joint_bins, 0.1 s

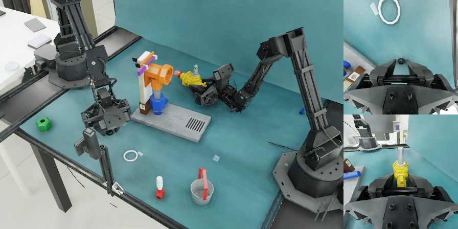R joints -26 40 33 -16 -69 7, 192 23 31, 22 97 -10, 98 -22 -1, 40. L joints -27 15 25 1 49 2, -166 148 13, 0 0 -100, -87 50 0, 34. Camera -682 -439 796, 61 40 -69, 55 -84 0

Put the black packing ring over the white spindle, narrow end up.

128 128 128 128 128 128 0 128 128 128 128 128 128 100
